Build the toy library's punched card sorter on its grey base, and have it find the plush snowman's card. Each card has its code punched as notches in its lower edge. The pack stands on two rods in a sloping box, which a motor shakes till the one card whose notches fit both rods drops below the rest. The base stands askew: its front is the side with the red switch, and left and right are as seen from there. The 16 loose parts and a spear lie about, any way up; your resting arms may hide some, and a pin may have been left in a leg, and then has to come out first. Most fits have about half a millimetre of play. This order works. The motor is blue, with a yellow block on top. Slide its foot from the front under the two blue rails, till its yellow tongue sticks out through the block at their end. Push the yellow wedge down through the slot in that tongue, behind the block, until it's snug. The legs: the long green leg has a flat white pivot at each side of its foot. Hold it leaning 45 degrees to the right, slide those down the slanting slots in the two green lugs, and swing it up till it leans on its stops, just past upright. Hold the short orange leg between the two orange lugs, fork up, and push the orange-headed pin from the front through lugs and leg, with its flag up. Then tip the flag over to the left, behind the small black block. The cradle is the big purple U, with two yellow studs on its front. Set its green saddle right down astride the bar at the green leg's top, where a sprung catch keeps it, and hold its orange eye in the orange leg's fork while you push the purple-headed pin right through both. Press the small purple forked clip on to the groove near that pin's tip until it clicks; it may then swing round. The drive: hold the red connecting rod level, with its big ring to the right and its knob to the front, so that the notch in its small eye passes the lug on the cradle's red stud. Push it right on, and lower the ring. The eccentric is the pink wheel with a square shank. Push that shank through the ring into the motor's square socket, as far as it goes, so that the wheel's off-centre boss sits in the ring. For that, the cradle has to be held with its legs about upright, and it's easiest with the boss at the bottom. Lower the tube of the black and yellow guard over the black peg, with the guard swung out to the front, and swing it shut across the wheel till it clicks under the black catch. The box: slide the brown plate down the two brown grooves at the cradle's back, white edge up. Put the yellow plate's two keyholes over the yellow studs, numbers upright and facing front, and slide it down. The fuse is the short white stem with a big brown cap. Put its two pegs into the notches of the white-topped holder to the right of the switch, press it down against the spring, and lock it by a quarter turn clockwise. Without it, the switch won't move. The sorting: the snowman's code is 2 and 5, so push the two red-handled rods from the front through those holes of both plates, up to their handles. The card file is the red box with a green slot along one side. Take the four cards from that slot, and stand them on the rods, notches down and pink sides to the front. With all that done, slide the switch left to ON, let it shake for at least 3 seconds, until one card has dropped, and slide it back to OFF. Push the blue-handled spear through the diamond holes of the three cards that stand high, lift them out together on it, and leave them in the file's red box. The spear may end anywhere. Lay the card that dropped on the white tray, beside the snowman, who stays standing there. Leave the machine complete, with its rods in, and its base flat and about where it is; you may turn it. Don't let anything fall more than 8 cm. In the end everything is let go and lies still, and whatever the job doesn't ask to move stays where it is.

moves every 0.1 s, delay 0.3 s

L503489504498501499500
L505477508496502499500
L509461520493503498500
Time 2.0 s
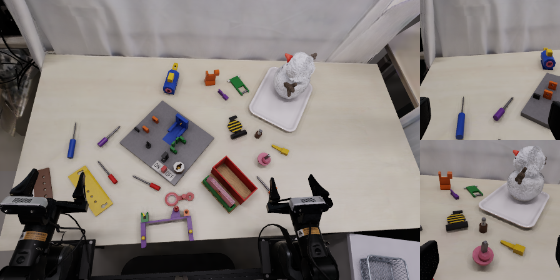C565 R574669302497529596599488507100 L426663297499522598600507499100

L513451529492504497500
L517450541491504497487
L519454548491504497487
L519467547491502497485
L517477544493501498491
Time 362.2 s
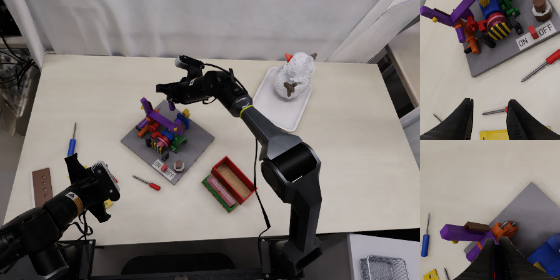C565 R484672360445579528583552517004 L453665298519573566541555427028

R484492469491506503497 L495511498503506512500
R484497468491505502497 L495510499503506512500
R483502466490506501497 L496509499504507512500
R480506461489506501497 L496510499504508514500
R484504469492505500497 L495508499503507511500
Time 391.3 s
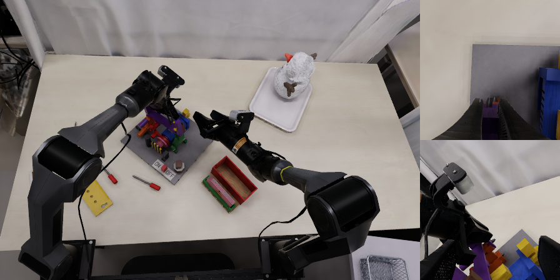C565 R513668348436523574570557543069 L480689365499593536579523443012

L499504498499500501490
L499504497
L498505497
L498505497
L498505497
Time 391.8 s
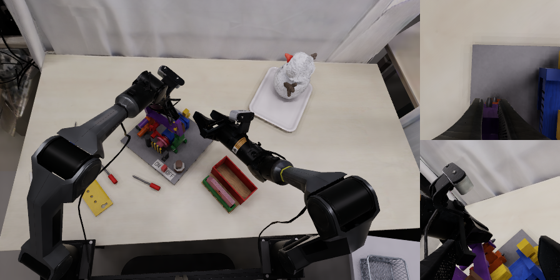C565 R513668348436523574570557543069 L480689365499593537579523443012

L498505497
L498505497
L498505497
L498505497
L498505497
L498505497
L498505497
L498505497
L498505497
L498505497
L498505497
L499503498
L499502499
L500500499500500500490
L500499500
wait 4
L500499500500500500514
L500500500500500500506
hold
L500494500
L501490501
L501491501
L501492501
L501493501
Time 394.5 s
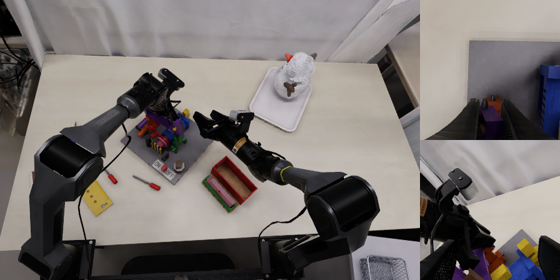C565 R513668348436523574570557543069 L479692364498594535578523442018

L501496501
L500498501
hold
hold
L501492500
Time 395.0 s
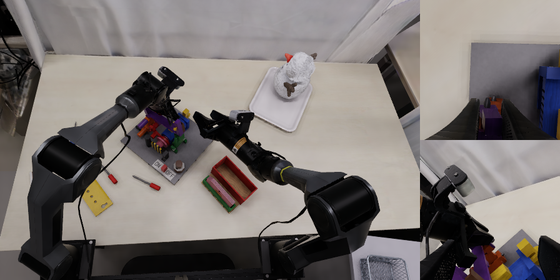C565 R513668348436523574570557543069 L479690364499593536579523443018

L501485500
L501478500
L501474500
L501471499
L501471498
L500480498
L500490498
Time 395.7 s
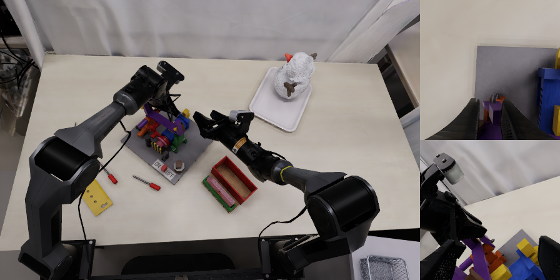C565 R513668348436523574570557543069 L480681365499593537579524443018

L501498499
hold
hold
hold
hold
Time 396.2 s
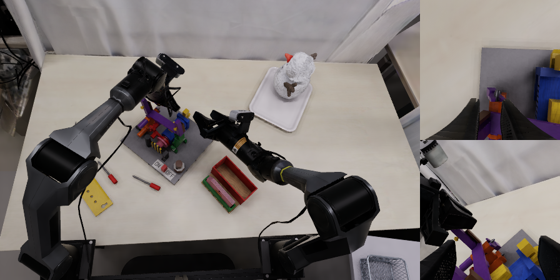C565 R513668348436523574570557543069 L479677365499593537579524443018

hold
hold
hold
hold
L497490496500498497500
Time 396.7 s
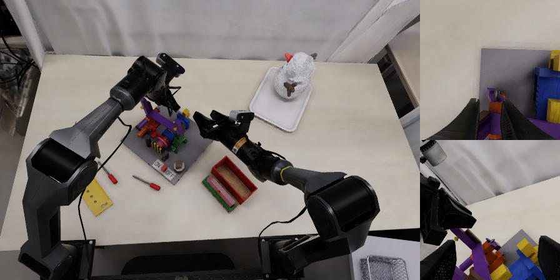C565 R513668348436523574570557543069 L480677364499593537579523443018

L494478493501495494500
L480466488501490491500
L466459484501487489500
L457472486499486492506
L454487489498488496506
L455498491497489498500
L468502493498492499500
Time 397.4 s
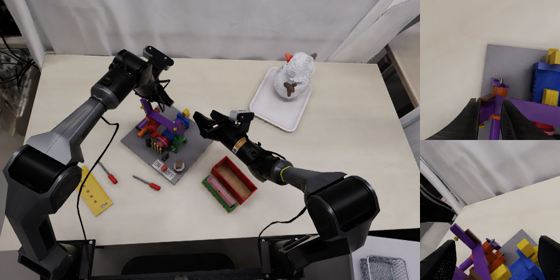C565 R513668348436523574570557543069 L471665361505592538587515453020

L469504493498493499510
L465506493498493500510
L461508492498493500505
L469505495499494500500
L470506493500495500509
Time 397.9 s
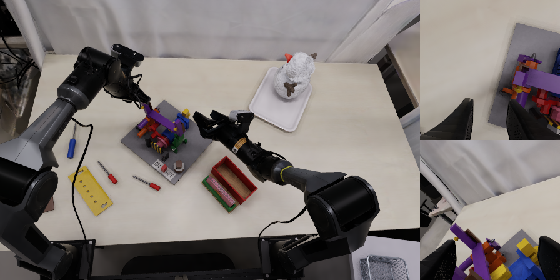C565 R513668348436523574570557543069 L456666357501594534592512463033

L467507491499494500509
L462510489498493501500
L470508492499495501500
L471508490499495501508
L469510487499495501508
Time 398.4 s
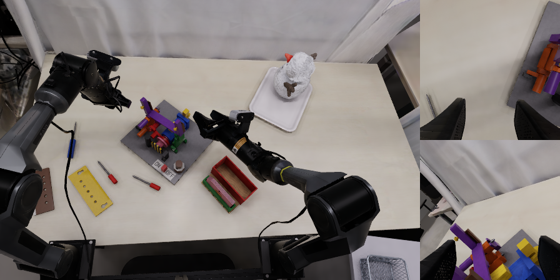C565 R513668348436523574570557543069 L441670353497596529595512472042

L464512484498493501500
L472509488499495500500
L473509486499495500511
L471511483498494500511
L467513479498493500505
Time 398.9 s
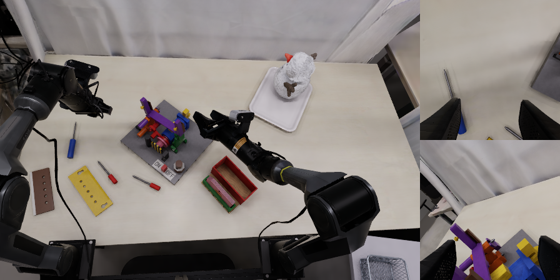C565 R513668348436523574570557543069 L428675347493597525597512480049

L474511483498495500500
L476511482499495500508
L475512479498494500508
L471514474498492500500
L478511480498494500500
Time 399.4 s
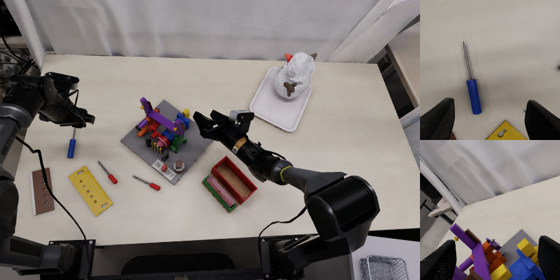C565 R513668348436523574570557543069 L417680339492598520598511487064

L480511478498494500511
L479513475498494500511
L476516470498492499505
L481512476498494499500
L484512475498494499500
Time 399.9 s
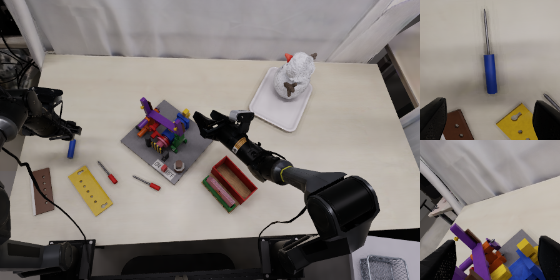C565 R513668348436523574570557543069 L408685329490599514599510496078

L484514472498493499500
L483517466498491499500
L487513473499493499500
L489513473499493498500
L490515470499492498500
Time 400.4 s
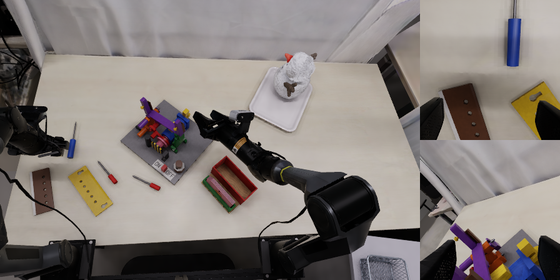C565 R513668348436523574570557543069 L400691316491599507599508507078

L489518464498490498500
L493514471498492498500
L495514472498492498500
L497513472499492498500
L498514471499492498500
